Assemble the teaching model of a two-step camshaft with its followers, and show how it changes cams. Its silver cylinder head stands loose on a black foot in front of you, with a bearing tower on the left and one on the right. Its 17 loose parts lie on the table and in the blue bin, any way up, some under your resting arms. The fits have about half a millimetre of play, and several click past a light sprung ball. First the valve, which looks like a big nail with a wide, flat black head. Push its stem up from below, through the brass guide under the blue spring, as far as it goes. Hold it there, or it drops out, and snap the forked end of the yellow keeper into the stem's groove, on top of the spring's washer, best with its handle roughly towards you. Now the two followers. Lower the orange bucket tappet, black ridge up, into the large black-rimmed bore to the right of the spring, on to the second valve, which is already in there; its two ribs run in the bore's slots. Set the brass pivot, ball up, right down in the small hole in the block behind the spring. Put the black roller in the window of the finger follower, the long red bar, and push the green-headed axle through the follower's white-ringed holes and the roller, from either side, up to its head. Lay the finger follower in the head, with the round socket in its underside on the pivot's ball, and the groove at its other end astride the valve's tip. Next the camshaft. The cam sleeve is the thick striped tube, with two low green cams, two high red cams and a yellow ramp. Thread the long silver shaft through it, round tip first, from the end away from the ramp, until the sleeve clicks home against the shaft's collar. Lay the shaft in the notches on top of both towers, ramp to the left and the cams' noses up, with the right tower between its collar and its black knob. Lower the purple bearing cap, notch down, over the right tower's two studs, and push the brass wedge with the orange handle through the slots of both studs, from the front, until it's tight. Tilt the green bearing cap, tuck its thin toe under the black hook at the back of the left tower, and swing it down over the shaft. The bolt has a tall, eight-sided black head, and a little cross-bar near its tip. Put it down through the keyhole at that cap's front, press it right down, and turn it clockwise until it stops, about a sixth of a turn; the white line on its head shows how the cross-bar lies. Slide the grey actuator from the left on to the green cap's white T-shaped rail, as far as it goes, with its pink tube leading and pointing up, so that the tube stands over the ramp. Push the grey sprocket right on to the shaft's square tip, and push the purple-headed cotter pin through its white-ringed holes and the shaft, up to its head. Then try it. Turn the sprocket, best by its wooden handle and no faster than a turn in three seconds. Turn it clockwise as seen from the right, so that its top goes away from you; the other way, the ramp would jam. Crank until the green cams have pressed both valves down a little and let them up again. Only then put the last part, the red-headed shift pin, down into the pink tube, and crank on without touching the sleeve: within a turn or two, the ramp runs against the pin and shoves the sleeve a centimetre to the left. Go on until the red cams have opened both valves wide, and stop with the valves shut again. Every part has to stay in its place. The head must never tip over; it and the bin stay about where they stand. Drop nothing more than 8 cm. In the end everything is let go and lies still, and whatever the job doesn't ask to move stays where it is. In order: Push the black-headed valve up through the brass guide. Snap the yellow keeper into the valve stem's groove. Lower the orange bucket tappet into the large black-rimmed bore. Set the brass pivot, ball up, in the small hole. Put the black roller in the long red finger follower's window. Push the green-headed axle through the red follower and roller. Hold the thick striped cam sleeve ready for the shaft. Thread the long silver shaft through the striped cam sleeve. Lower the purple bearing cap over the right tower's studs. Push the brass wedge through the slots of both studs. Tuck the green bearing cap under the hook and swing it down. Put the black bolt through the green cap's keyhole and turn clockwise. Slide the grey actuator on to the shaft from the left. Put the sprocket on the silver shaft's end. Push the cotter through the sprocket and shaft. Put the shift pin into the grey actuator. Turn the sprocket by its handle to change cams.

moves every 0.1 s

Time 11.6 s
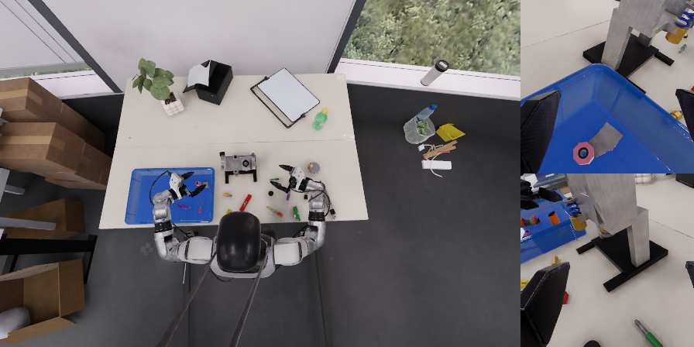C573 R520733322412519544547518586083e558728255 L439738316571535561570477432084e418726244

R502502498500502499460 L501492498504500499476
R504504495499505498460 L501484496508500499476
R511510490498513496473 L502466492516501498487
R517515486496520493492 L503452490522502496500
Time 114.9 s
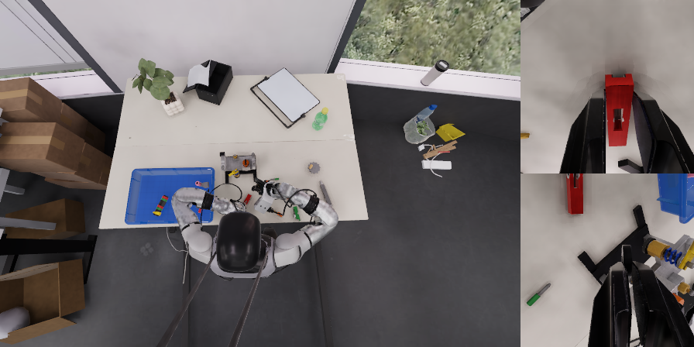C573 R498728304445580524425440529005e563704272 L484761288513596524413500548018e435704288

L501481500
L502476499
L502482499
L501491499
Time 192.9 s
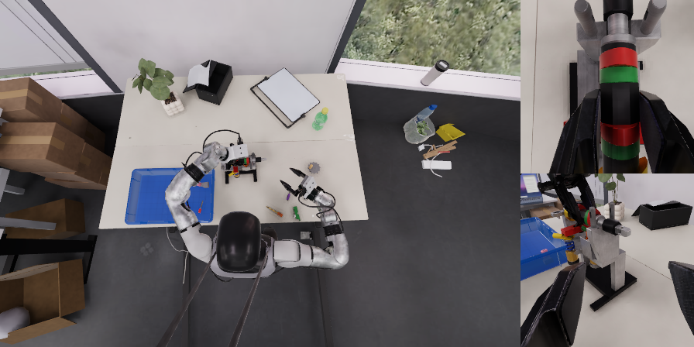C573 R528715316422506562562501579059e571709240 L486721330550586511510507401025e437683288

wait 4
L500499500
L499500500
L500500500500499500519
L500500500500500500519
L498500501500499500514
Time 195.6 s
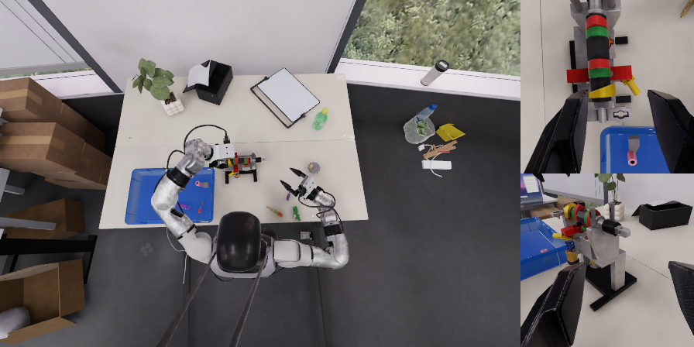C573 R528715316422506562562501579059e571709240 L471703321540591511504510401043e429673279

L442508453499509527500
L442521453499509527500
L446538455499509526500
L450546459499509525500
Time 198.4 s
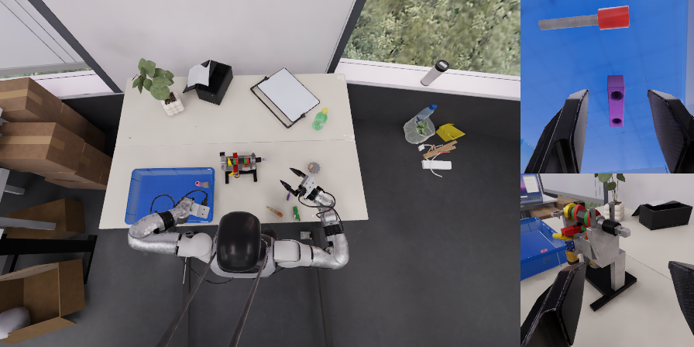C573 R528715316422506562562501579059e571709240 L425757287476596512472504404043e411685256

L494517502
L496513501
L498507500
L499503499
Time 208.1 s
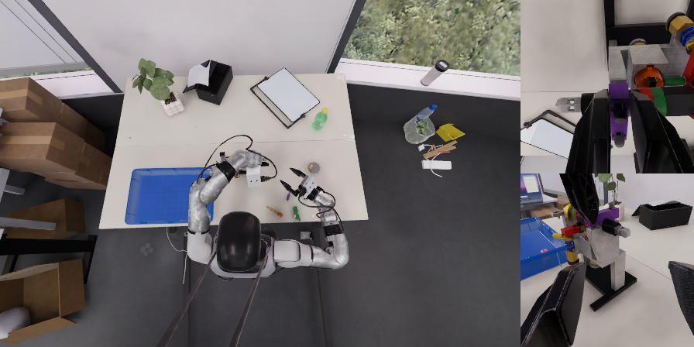C573 R528715316422506562562501579059e571709240 L497717325501596527400502495014e463667286

L500503500
L500502500
L500502500
L500502500
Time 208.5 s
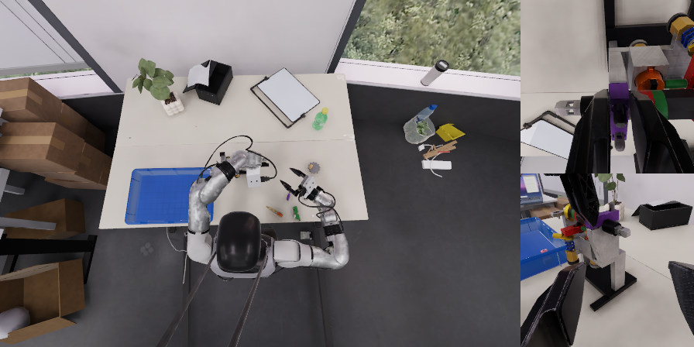C573 R528715316422506562562501579059e571709240 L497718325501596527400502495014e463667286

hold
hold
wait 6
L500500500500500500519
L500500500500500500519
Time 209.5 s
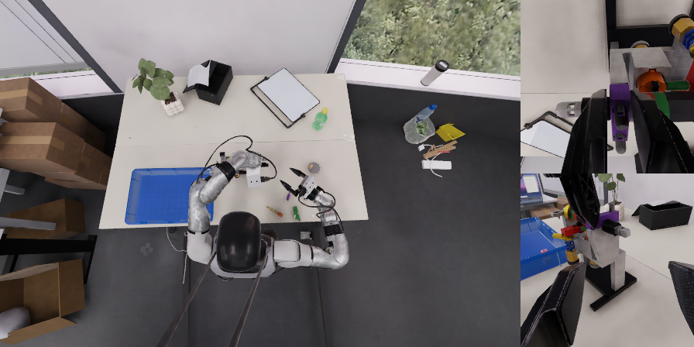C573 R528715316422506562562501579059e571709240 L497718324502596527400503495023e463667286

L500499500500500500515
L499498501
L499498501
L500498501
hold
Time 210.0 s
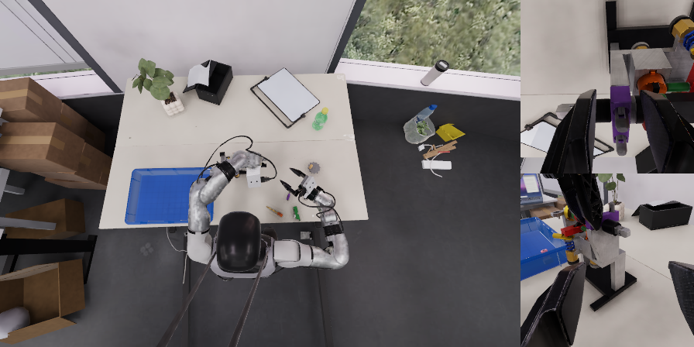C573 R528715316422506562562501579059e571709241 L497718324502596527400503495031e463667286

hold
hold
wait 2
R497496503505498494481 L500496499
R494492506510496489481 L500492498
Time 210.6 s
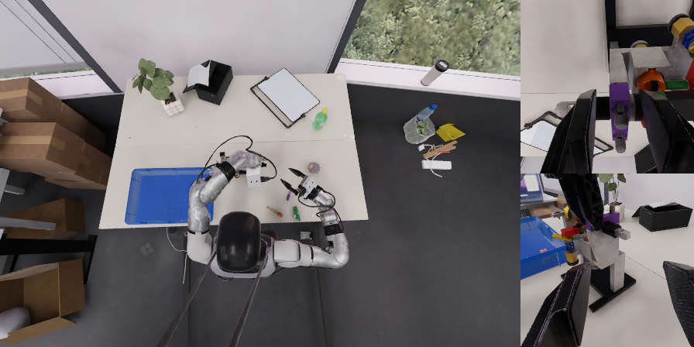C573 R528714316421506561561500579051e571709241 L497718324501596527400503495031e463667286

R488487508520492479489 L500486496
R483486507527490473500 L501482493
R477486502534486470500 L501479492499500499529
R475488497536484469500 L501478492499500499529
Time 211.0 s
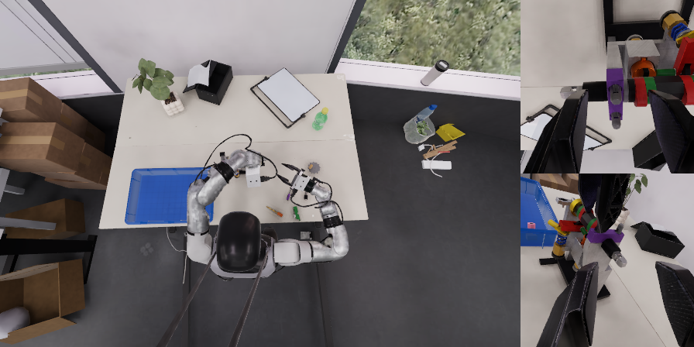C573 R521706318416512552542452578040e571708249 L497711323500596528400502495050e461664284

R473492489537481471500 L494479494497497495517
R473497483537480472500 L488480497495494491500
R473504476537477473500 L472485501490485479500
R474508471536476473500 L463490503487480470500
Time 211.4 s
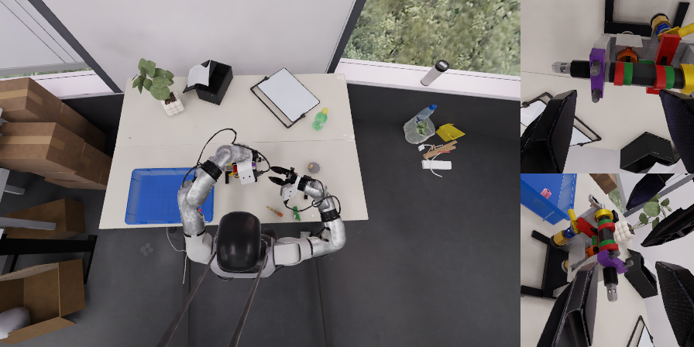C573 R511704312409521537501414552040e569709255 L489704324513596524403517481060e453663282

R477517465535473474500 L455495504484474463500
R480522461535471474500 L457499501483475463500
R486531458533469474500 L460499499483474462500
R492537457532469473500 L462499498484474461500
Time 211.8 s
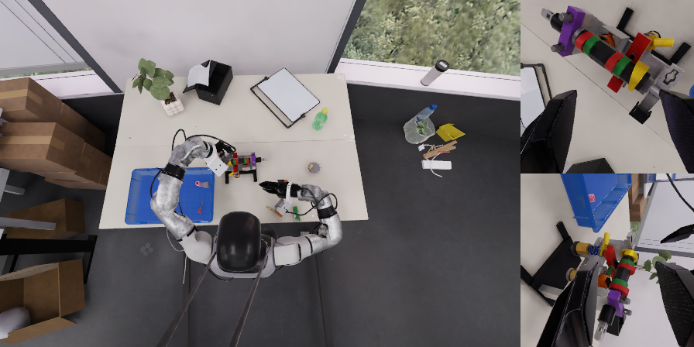C573 R504711299409539517462408506040e568711259 L470702326548586517433549444060e432669278

R500545457530468472500 L467501495484474461500
R506549459529467471500 L469501493484474461500
R517554465528467469500 L473503490485475460500
R524557468527468468500 L475505488485475460500
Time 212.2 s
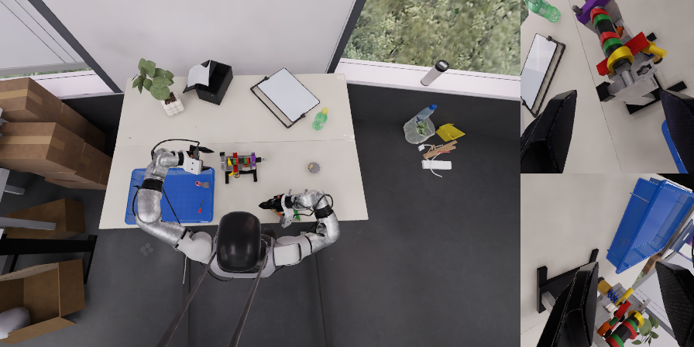C573 R507728285425566503439433458040e567712260 L456704324575560526483556419060e418676268

R527550477522473471500 L477507485485475460500
R525540484517478476500 L478508483485474460500
R521528491512485482500 L481511480485474460500
R519524496510490484500 L481513478485474459500
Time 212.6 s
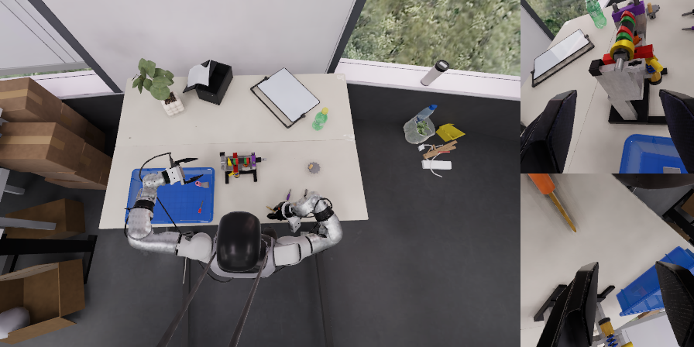C573 R516741280446584502438462431040e568709259 L445708317583530547536536414060e412682255

R517520498509490486500 L484514478487476462500
R521521498509489484500 L487513479488478466500
R526522500511489481500 L492510484491483475500
R528523502512489480500 L495508488494488481500
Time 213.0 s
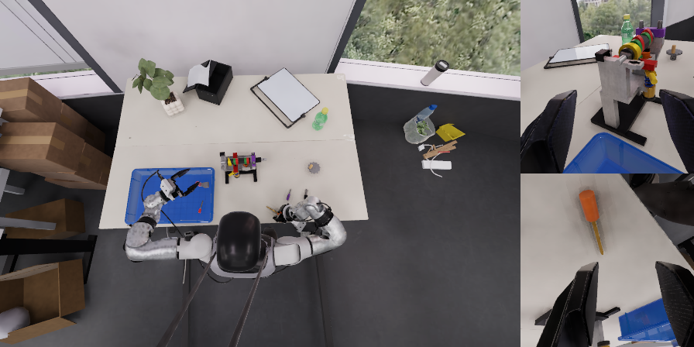C573 R523747279463592507442482420040e570706258 L440712311576509565564508424060e410685247

R525519502510491482500 L499505493496494489500
R521515502509493485500 L501503496498497494500
R512509501504496491500 L502502498498499497500
R506505500501498496500 L502502499
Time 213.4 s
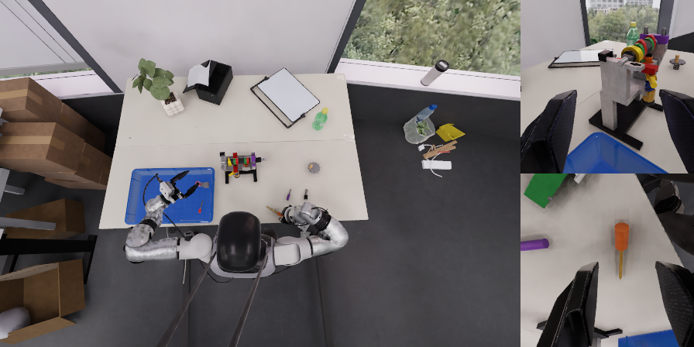C573 R529751280476596513448499415040e570704256 L440713310574505567567503426060e410685246

R502503499 L502502499
R502503498 L502502499
R501502499 L502501499
R501502499
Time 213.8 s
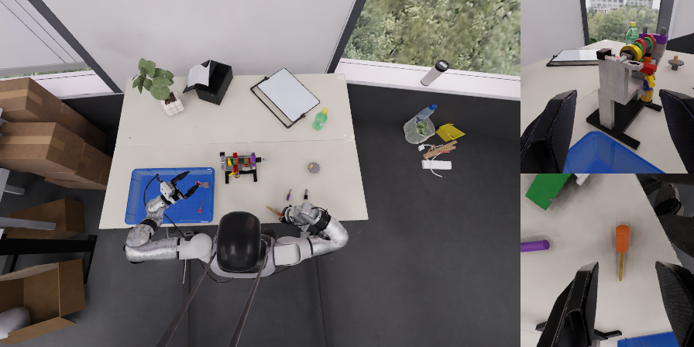C573 R529752280477596513448499415040e570704256 L440713310574505567567501426060e410685246

hold
hold
hold
hold
R498511502500501499500
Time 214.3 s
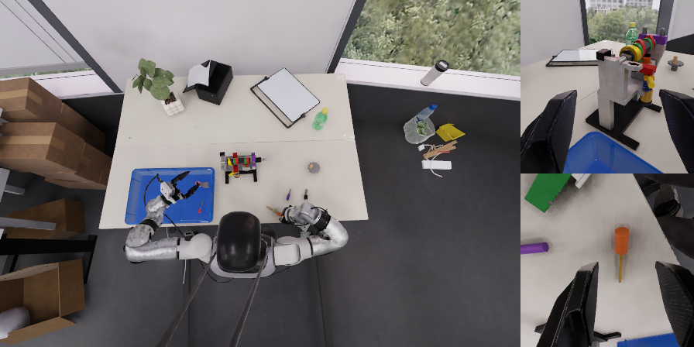C573 R529752280477597512448498415040e570705257 L440713310574505567567501426060e410685246

R496522505499501498500
R496526505
R497525504e496509504
R499518503e499500502
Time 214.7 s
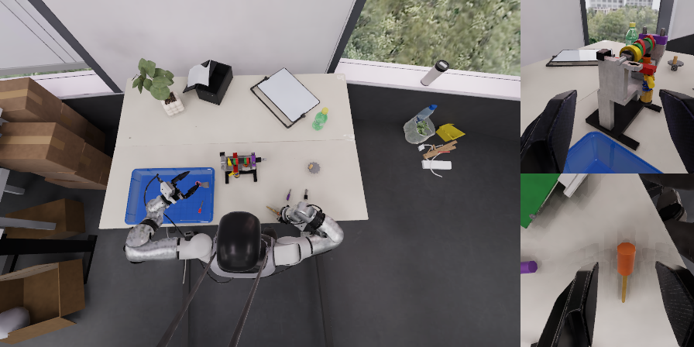C573 R528760281479597511447498415040e568709258 L440713310574505567567501426060e410685246

R498513503
R497507501
R499503501
R498501500500500500460
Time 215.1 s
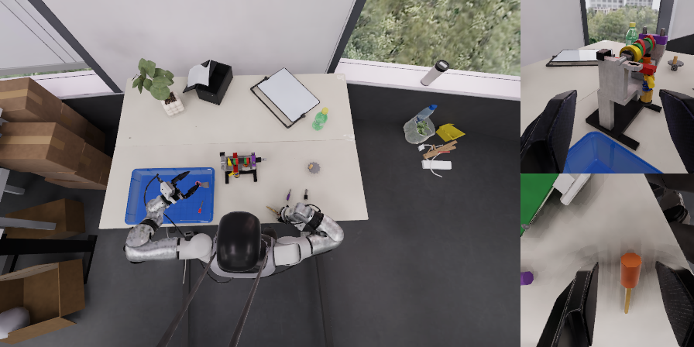C573 R528763282479597512447499415033e568709258 L440713310574505567567501426060e410685246

R498500500500500500460
R498500500500499500474
R498500499500499500488
R499500500500499500488
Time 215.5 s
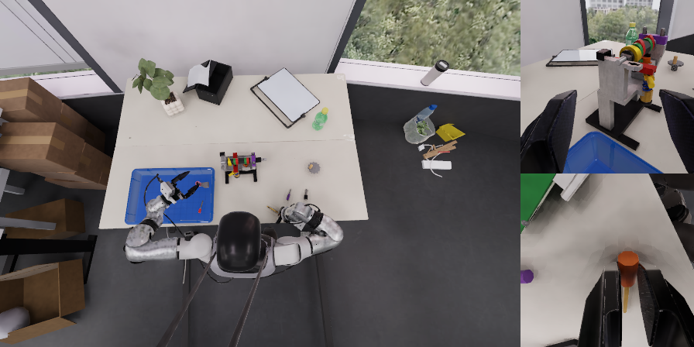C573 R528763282480597512447499415012e568709258 L440713310574505567567501426060e410685246

R499500499500500501488
R499495499
R499490499
R500482500e504475506
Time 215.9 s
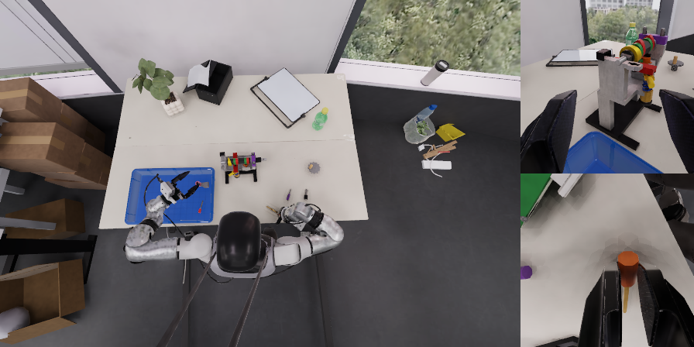C573 R527761282479597512447499415012e569708259 L440713310574505567567501426060e410685246

R500477501e505467507
R498484498
R494494494497500502490
R498499497
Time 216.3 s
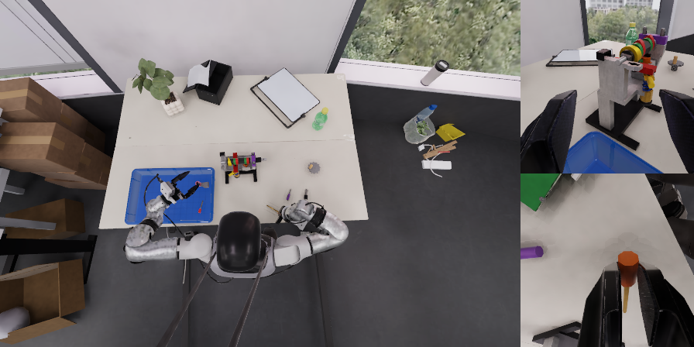C573 R527756282479597512447499415012e570701260 L440713310574505567567501426060e410685246

hold
hold
hold
hold
R496498502501501502490
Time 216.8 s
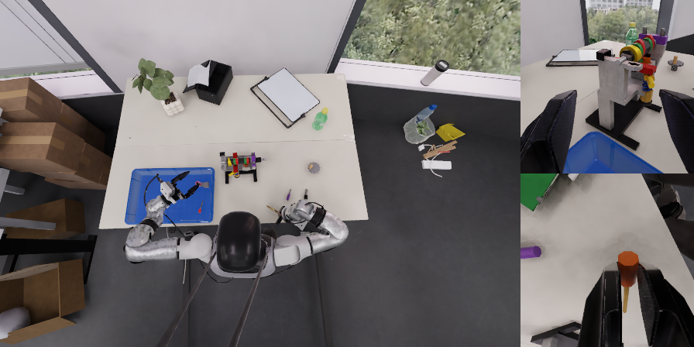C573 R527756281479597511447498415012e569701261 L440713310574505567567501426060e410685246

R491496503502501504490
R474487506504503510490
R460479509506504515490
R448469510505508520490
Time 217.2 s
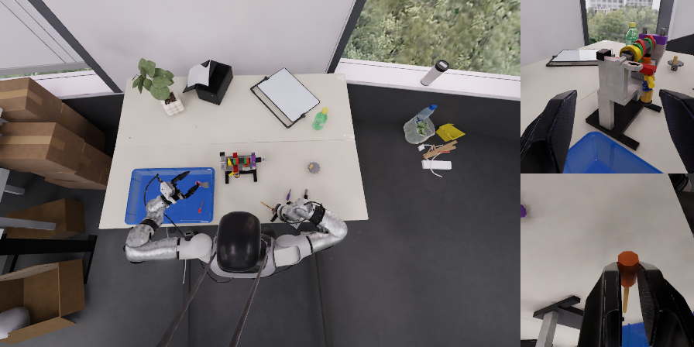C573 R518751285468593519444498417012e568701263 L440713310574505567567501426060e410685246

R445463511504511522490
R447458512501516520490
R452456513498519518490
R462458514493523512490
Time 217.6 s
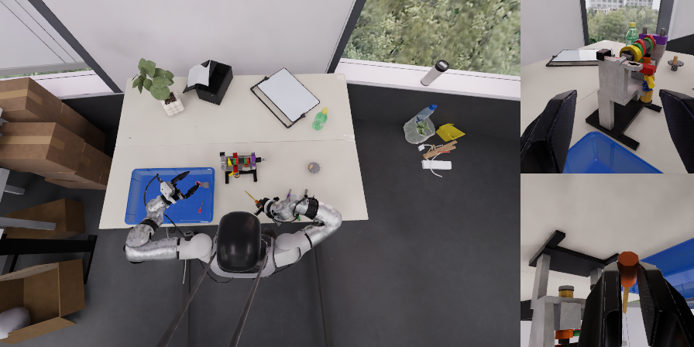C573 R500735291452582531433488427012e563699272 L440713310574505567567501426060e410685246

R470460517490527508490
R483465519487531499490
R493469520484535493490
R505476517483535487490
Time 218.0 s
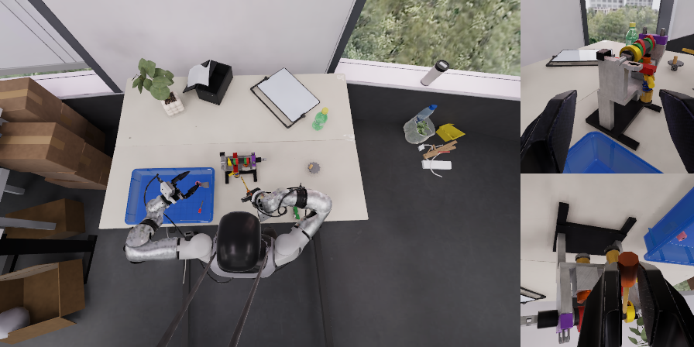C573 R493722298465586537412483456012e554690283 L440713310574505567567501426060e410685246

R513481513483534484490e476460511
R516486508486527484490e483457501
R515490505489523486490
R512497502491516490490
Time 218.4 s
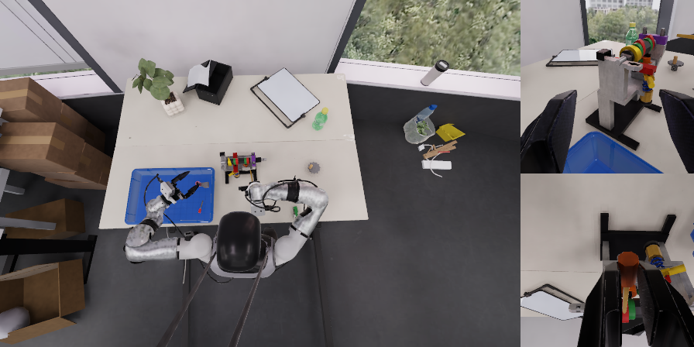C573 R497716301492595531401496487012e547677285 L440713310574505567567501426060e410685246

R508497502494512494490
R503498501496506497490
R500498501498503499490
R499498501
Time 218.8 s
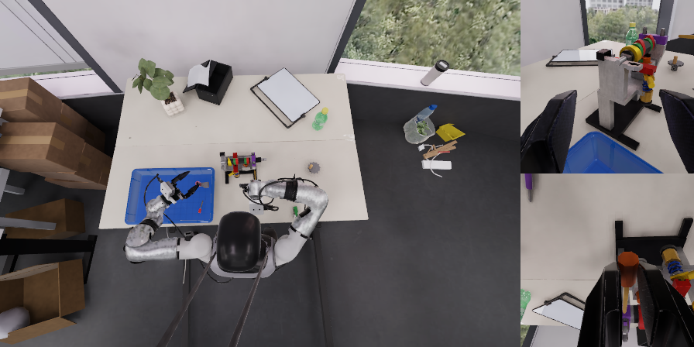C573 R499716301499597526400500495012e546674284 L440713310574505567567501426060e410685246

R498497502
R498497502
R498497502
R498497501
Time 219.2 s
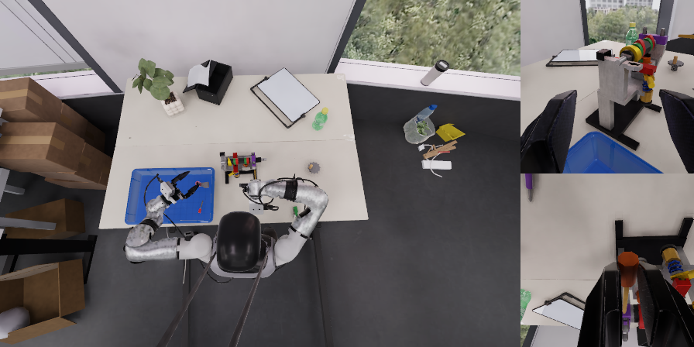C573 R499716301499596526400500495012e546674284 L440713310574505567567501426060e410685246

R498498501
R499499500
R499499500
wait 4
R500500504
R500501507
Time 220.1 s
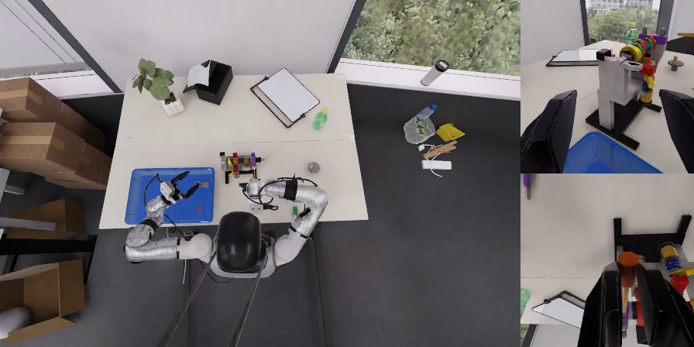C573 R499715302498596527400500495012e546673284 L440713310574505567567501426060e410685246

R500502510500499500490
R501503510e498492497
R501503511e497489496
R503503510
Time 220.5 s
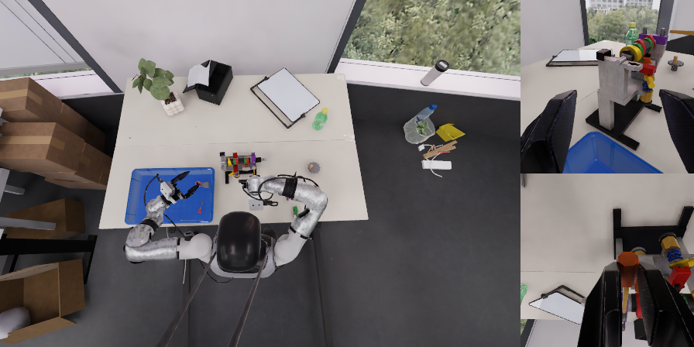C573 R499715305498596528400500494012e545671283 L440713310574505567567501426060e410685246

R502505506
R501503502
R501502500
R501502500
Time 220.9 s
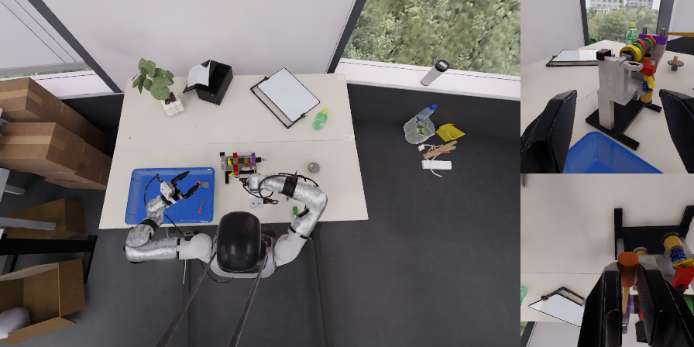C573 R499715306499596527400500494012e544671283 L440713310574505567567501426060e410685246

R501502500
R501502500
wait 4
R499499500
R498499500501499500490
hold
Re499494497
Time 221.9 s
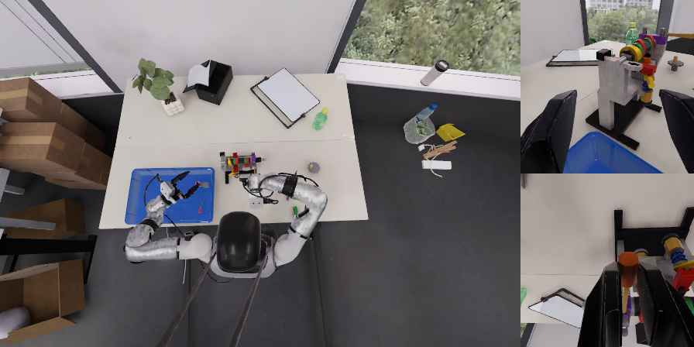C573 R499716306498596527400500494012e544671283 L440713310574505567567501426060e410685246

Re499494497
hold
hold
hold
